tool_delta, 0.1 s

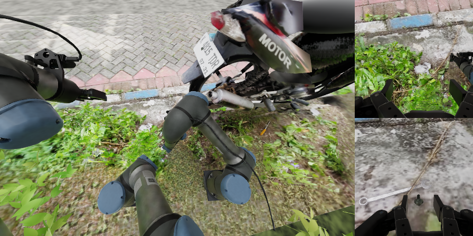R -41 907 529, -7 71 70, 100 0 9, 43. L -345 345 280, -3 88 48, 100 1 5, 87. Camera 944, 2 87 49, 100 -3 0

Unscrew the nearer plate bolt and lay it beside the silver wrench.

R521499464500500500501 L500500500500500500501
